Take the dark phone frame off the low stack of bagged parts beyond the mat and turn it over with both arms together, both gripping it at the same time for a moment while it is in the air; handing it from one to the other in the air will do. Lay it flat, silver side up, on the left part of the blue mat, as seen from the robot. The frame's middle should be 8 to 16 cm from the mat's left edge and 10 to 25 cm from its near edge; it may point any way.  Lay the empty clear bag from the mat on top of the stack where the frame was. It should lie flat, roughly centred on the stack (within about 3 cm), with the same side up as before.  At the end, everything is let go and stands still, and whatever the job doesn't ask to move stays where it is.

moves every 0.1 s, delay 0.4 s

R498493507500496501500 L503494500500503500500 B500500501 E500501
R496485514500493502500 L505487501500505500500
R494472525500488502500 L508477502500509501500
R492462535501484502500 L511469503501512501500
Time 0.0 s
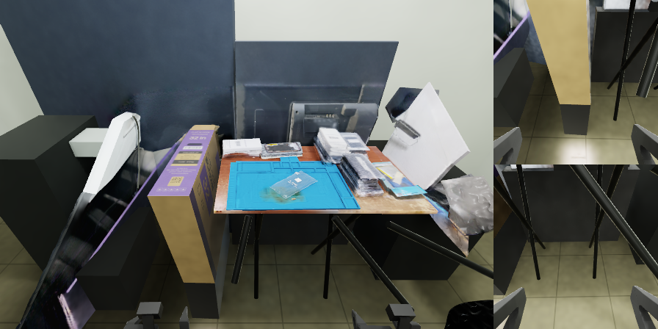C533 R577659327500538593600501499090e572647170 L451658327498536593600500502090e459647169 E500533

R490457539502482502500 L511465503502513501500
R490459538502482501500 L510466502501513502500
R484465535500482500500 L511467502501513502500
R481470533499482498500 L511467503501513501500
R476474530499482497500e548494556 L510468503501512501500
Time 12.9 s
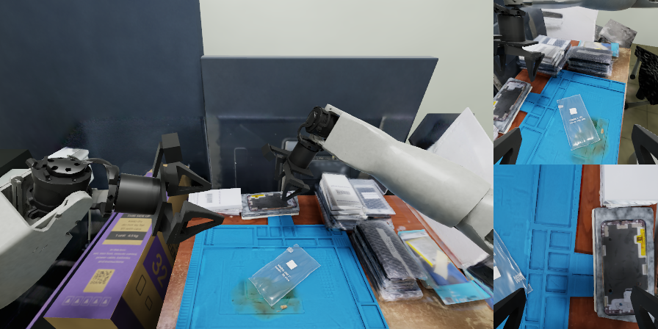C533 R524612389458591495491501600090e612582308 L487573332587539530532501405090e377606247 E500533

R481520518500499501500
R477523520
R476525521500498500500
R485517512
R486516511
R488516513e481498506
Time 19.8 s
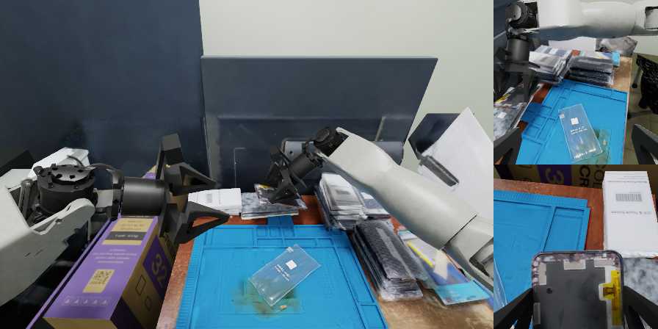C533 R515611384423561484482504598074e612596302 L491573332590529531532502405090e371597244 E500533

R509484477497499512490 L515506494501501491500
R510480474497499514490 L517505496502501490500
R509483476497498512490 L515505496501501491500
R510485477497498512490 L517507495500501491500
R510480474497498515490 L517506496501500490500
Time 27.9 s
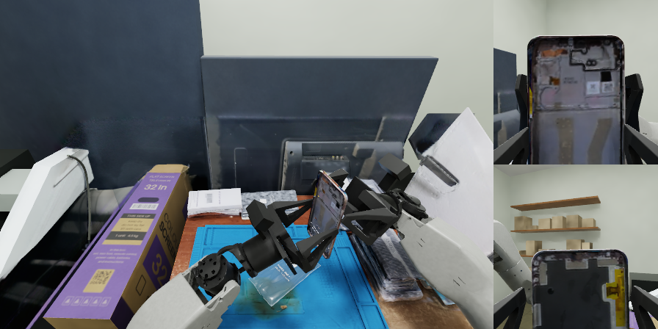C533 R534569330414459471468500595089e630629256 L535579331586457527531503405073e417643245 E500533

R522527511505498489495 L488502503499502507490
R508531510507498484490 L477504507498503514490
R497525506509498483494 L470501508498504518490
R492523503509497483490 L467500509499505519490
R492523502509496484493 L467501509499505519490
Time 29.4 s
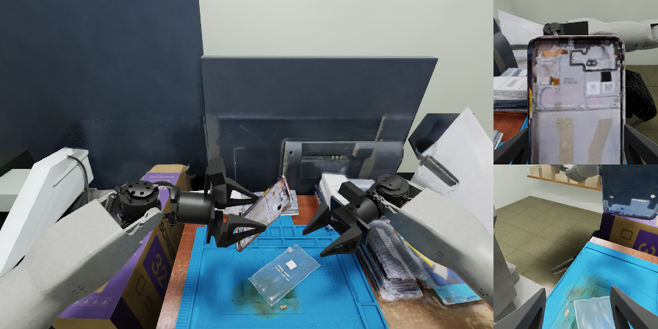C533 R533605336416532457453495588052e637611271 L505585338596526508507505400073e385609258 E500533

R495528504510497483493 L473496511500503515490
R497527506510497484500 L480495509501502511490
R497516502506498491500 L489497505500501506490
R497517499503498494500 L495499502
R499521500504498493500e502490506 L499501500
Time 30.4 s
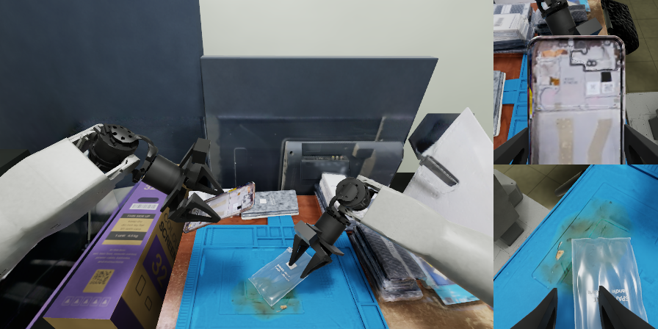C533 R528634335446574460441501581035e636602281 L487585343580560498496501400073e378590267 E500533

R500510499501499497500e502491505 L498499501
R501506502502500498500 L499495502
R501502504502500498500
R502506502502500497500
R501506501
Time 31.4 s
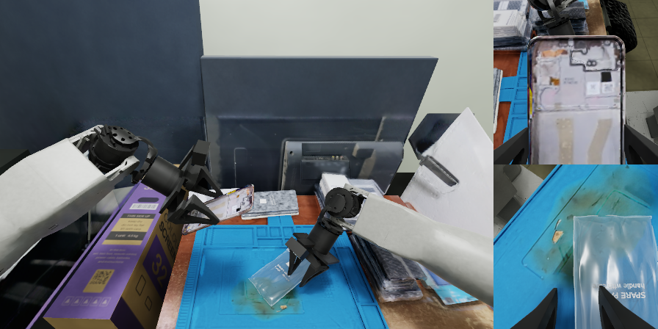C533 R530640337454581465440500580035e636598284 L487586342580560497496500400073e377589266 E500533

hold
hold
hold
hold
hold
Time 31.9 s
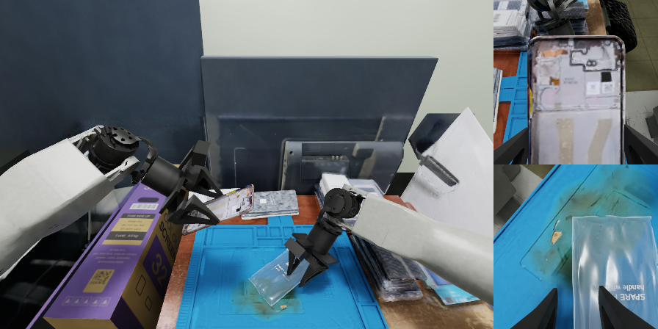C533 R529641337454582465440500580035e636598284 L487586342580560497496500400074e377589266 E500533

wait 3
R503505502500499500500
R505511504500498499500
R504514503
R501514501
R499512499
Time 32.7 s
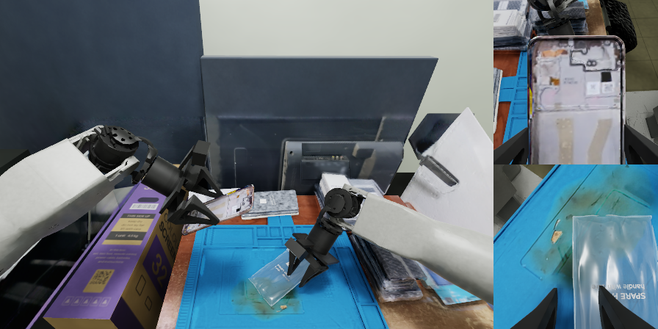C533 R529641337454582465440500580035e636597284 L487586342580560497496500400074e377589266 E500533

R498511499
R498509498500499500466e500498502
R499506498500499500466e500497502
R501506498499500499481
R501506498499500499492
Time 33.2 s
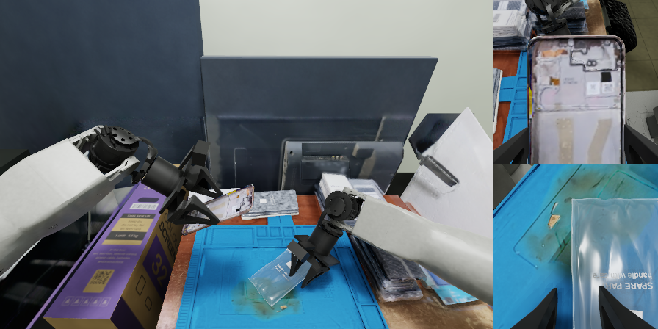C533 R531645339455582465440501580035e636597284 L487586342580560497496500400074e377589266 E500533

R501505499500500499492
R501505499500500499492
R501494500
R501483501
R499470506500501500492 Le497494499
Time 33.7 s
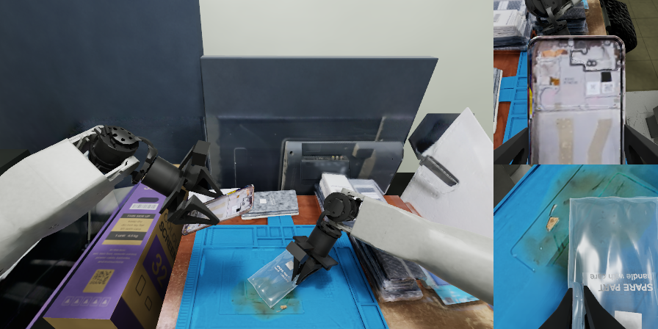C533 R530645339454582465439500579009e636596285 L487586342580560497496500400074e377589266 E500533

R498460511 Le497493499
R497455515501502501492 L499498501
R495466526502506501492 L500498501
R493479533501508501492
R491485535500508501492e487489517 L501502499
R489489534500509501492e486490517 L501508501500500502490
R490488537501509501492 L502516502500500505490
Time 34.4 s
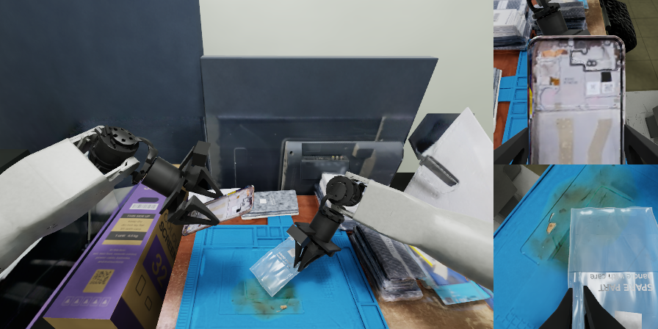C533 R531632344454582467443501582009e635593288 L487586342580560497496500400074e376587266 E500533

R490485540501509501492 L503520503501500507490
R490487539501510501492 L505526504501500509490
R489488537501510502492 L507531504500500511490
R489489536501509502492 L507535504500500513490
R492490522500505501492 L506519502500501507490
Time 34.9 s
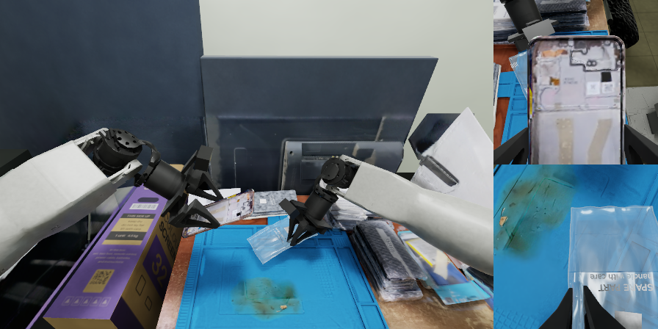C533 R528631361450583474457502590009e629590295 L487592343576565497496501400074e377587267 E500533

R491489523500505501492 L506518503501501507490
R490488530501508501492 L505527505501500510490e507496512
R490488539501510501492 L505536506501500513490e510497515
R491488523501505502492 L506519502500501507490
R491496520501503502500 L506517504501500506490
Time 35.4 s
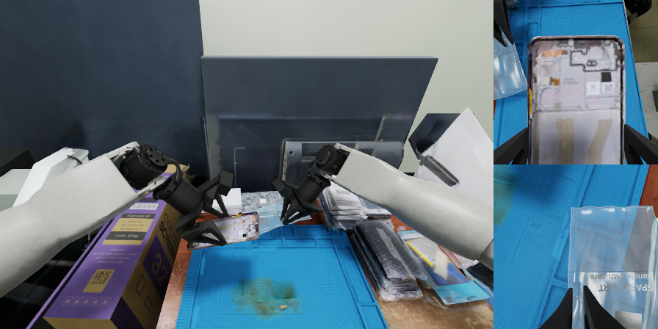C533 R525630375447583481470502595009e620589300 L489605345564577498496501400074e380588272 E500533

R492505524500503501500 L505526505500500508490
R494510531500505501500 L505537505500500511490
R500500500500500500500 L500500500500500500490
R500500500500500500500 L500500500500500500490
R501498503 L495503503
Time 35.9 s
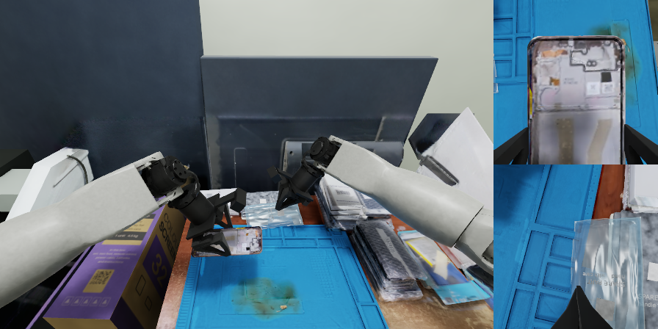C533 R523630388445582488480502598000e614588304 L490618347551586499496502400074e382587275 E500533

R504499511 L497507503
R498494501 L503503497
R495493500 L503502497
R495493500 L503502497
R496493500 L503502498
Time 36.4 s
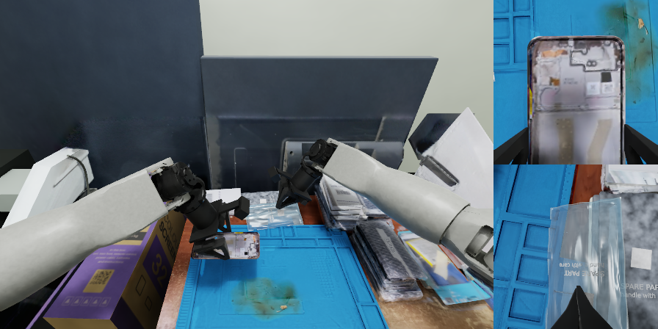C533 R525634394446583490485502599000e610589306 L489623349546589500497502400074e384588278 E500533

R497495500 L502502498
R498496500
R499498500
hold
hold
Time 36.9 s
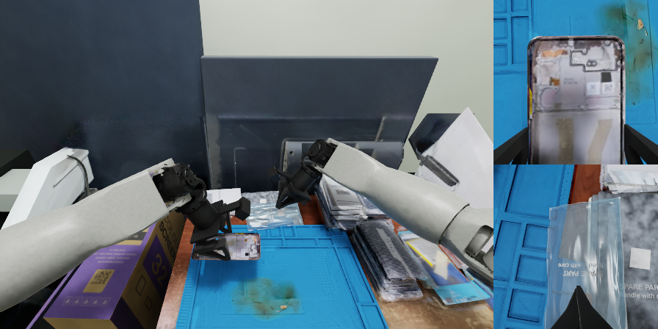C533 R524634393445583490484502599000e610589306 L490624349546589500497501400074e384588278 E500533

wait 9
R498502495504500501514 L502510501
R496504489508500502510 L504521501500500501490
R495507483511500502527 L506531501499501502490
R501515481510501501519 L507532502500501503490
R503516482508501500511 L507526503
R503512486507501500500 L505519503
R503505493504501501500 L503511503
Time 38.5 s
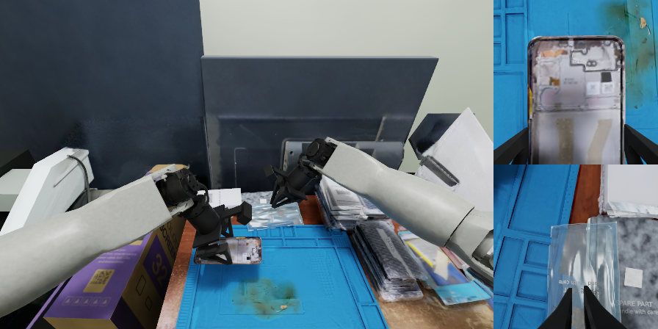C533 R519630390441581499483489598018e614591303 L491630348545590499497500400074e386590278 E500533

R502507494502501501506 L501509503
R502508496502501500506 L501508502
R502510495502501500500 L500508502
R502512495 L500508501500500501490
R503513495501500499500 L500507502
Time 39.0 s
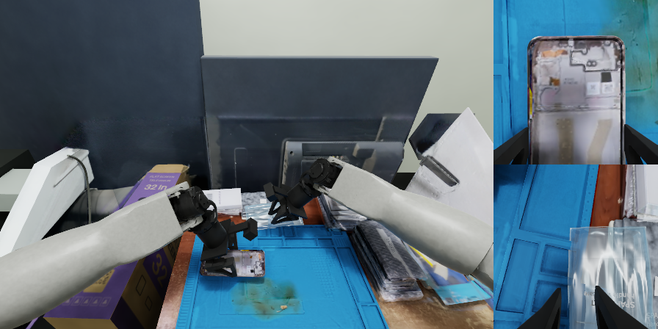C533 R519636384440580507484480597030e621596297 L493639349543590498497500400074e388594278 E500533

R503510496 L501505502
R503506498 L501506502
R503505499 L500508502e500498502
R503504500 L500506502e500497502
R503504500
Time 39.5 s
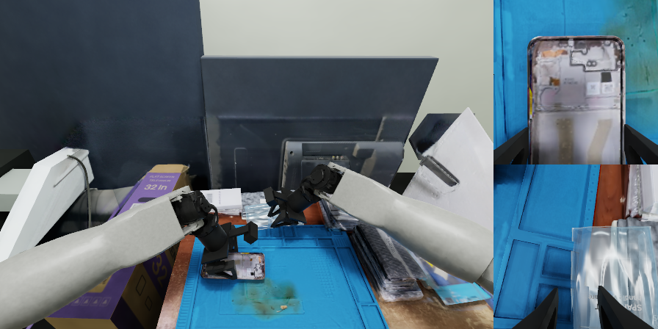C533 R518639383440579510485477596034e622597295 L493642349543590499497500400074e389595278 E500533

R503504500 L499499502
R502503500 L499499502
R501502500
hold
hold
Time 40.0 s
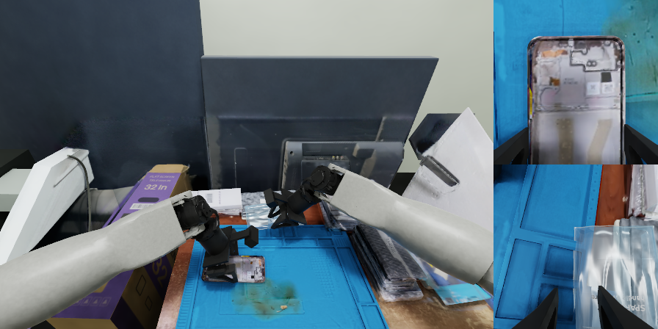C533 R519639382440580510485477596034e622598295 L493645349542591499497500400074e389595278 E500533

hold
R501506502
R502510503
R501510502501500501500
R500509502
R499508501
R499507502
R498504502
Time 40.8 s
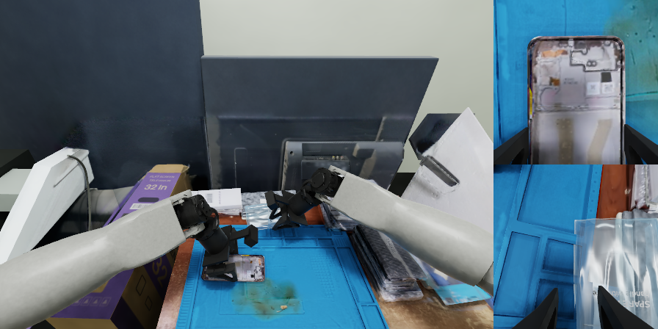C533 R520642383441580511486476596034e622598294 L493645349542591499497500400074e389595278 E500533

R498506501 L500499500
R498508502
R498509501
R498509500499500499466 L500499500500500500518e499494502
R499508499499500499466 L500499499500500500518e499494502
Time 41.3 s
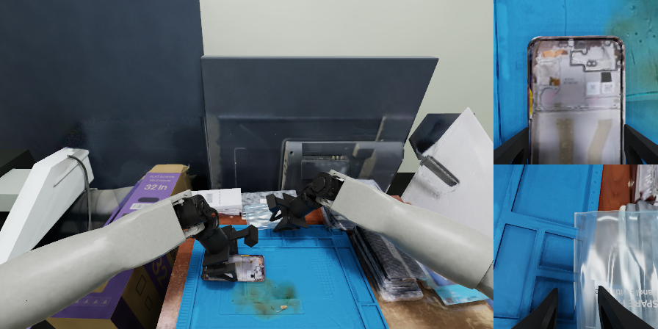C533 R520644384440579511485475596034e622599294 L493645349542591499497500400074e389595279 E500533

R499507499499500499481 L500498501500500500513
R499506498499500499492
R499506498499500499492
R500505498499500499492
R499504498
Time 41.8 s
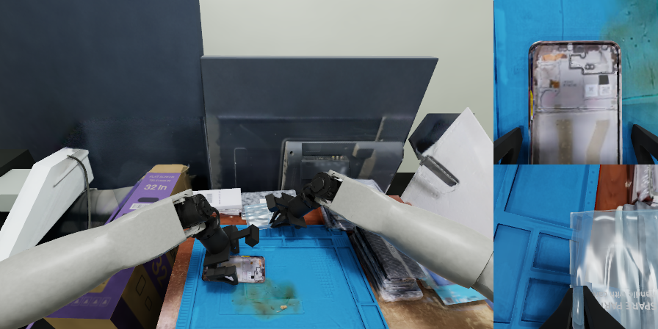C533 R520645385439579511485474596009e621599294 L494644349543590499496500400090e389594279 E500533

R499504499
R500505499
R500505498
R500504498
R500504498
R500504499
R500504498
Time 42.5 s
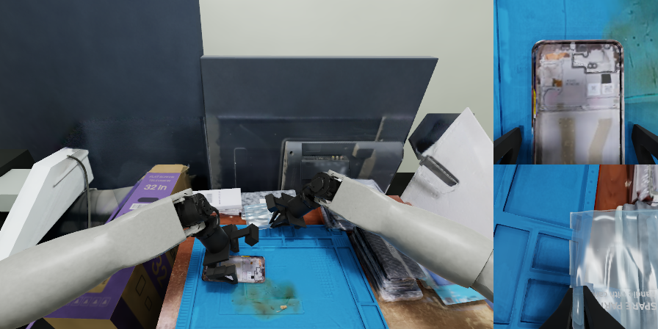C533 R519645385439579511485475596009e620599295 L494645349542591498496500400090e388593279 E500533

R500505498
R500497499497501499492 L500493500
R500489500494501499492 L500486500
R499478506489501498492 L499475499
R498468515487501498492 L499467499
R494471529490501499492 L497463498
R490476536494501501492 L495467499
R491486528496501501492 L495477498
R491494516 L495482497
R494501508498499501492 L496482496
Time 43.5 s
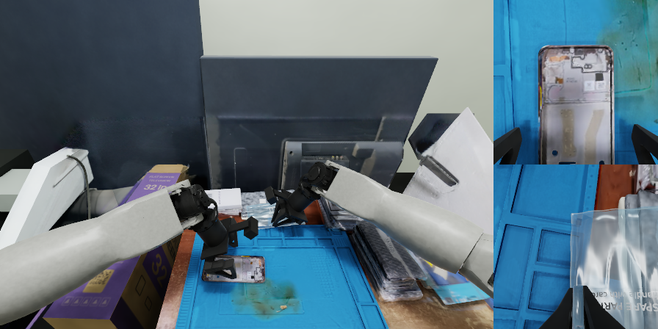C533 R521640388444583497487494599009e615596300 L493635349542591499496500400090e387589280 E500533

R496501507 L496483496
R498498508499500501492 L497485498
R497497506 L498487499
R497497504 L499489498e496489501
R497498503 L499491497e496489501
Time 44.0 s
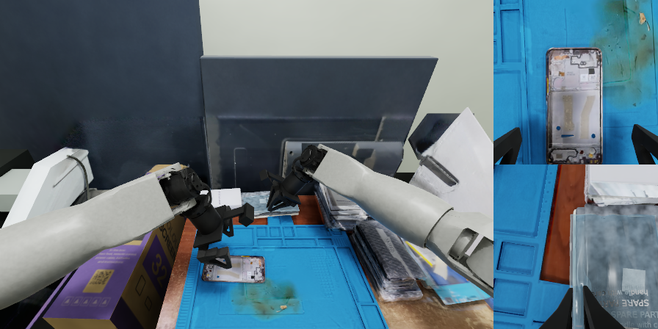C533 R518640397443582494488499599009e604592307 L490626348542591499496500400090e384585279 E500533

R498498503 L498489498
R499499503 L498489500
R499499503 L499492498
R499498502 L500495499
R499497502 L501496499
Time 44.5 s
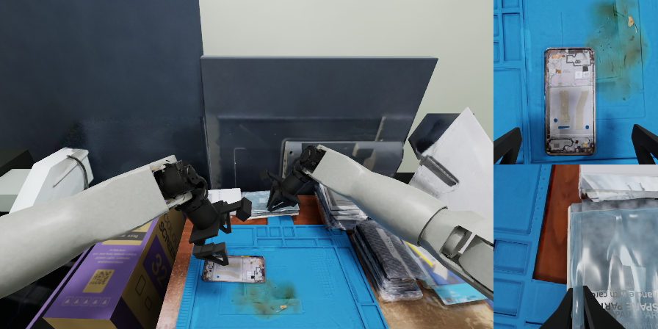C533 R518640398443582492488501599009e602592308 L489621347542591498496499400090e383581279 E500533

R499497501 L501497499
R499497501 L501498499
R500497501 L501498499
R499497501 L501497499
R500498501 L501498499
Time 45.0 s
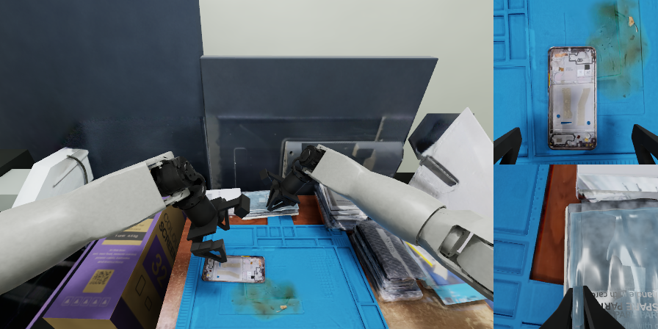C533 R518640399443582493488500599009e602592308 L488620347542591499496500400090e382580279 E500533

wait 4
R500498500
R500496500
R500497500499501500516
R500498500499501500516
R500498500500500500513
hold
hold
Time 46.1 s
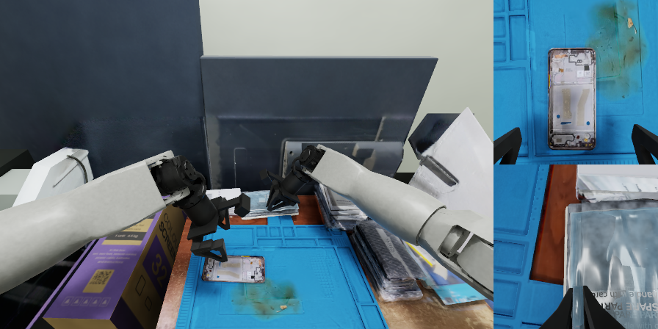C533 R518640399443582493488500599010e602592308 L489619347542591499496501400090e382580279 E500533

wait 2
R500490500
R500481500
R501467498
R504457495
R509453490
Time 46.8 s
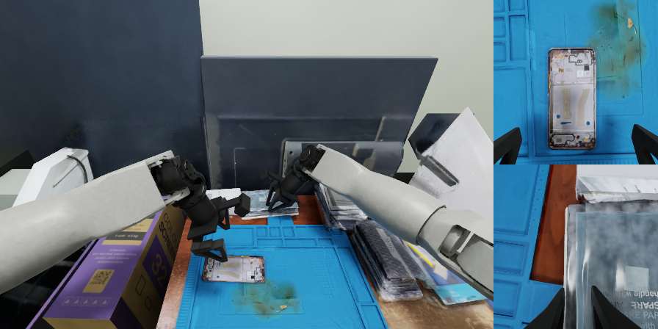C533 R518640399443582493488500599023e602591308 L489619347542591499496501400090e382580279 E500533

R512454486
R512466487
R510476490
R505489494
R502496498
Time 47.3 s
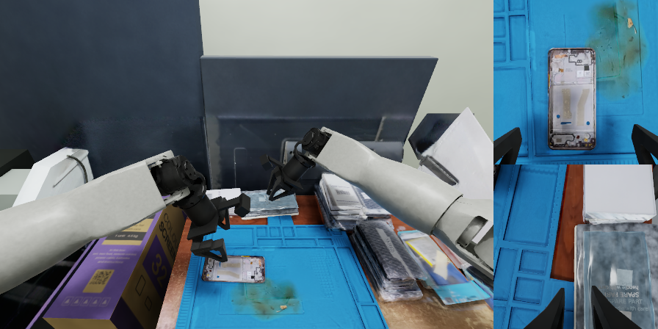C533 R518623395443582493488500599023e607586308 L489619347542591499496500400090e382580279 E500533

hold
hold
hold
hold
hold
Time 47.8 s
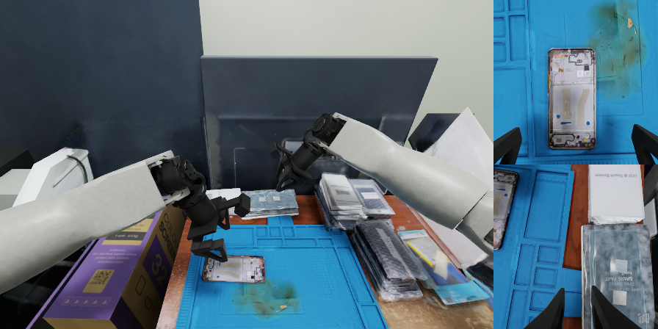C533 R522614393443582495488498599023e614582307 L489619347542591499496500400090e382580279 E500533

hold
hold
hold
hold
hold
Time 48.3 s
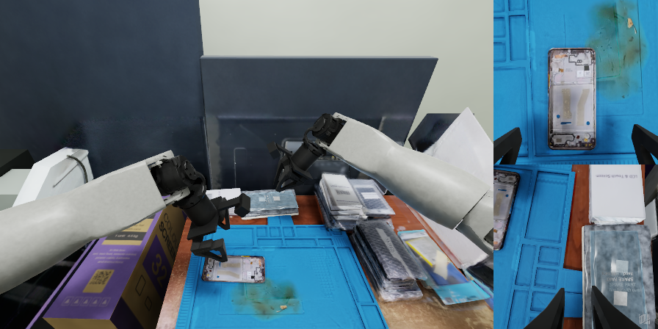C533 R522614393443582494488499599023e614582307 L489619347542591499496500400090e382580279 E500533

hold
hold
hold
hold
hold
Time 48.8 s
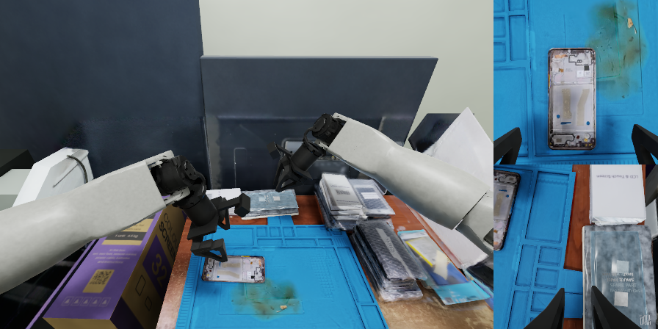C533 R522614393443582494488499599023e613582307 L489619347542591499496500400090e382580279 E500533

done
